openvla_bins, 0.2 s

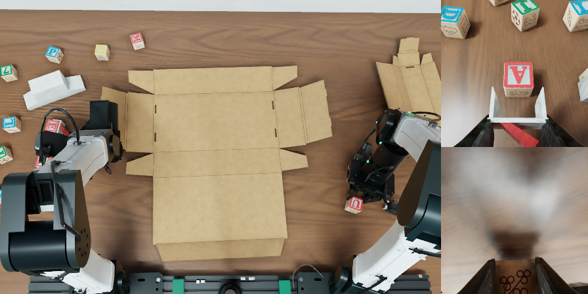R 329 124 895, -17 67 73, 93 34 -10, 30. L -375 30 866, -80 13 59, 8 -95 32, 36. Camera 903, 2 -32 -95

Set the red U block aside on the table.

130 123 129 132 129 128 50 128 126 131 131 128 128 79
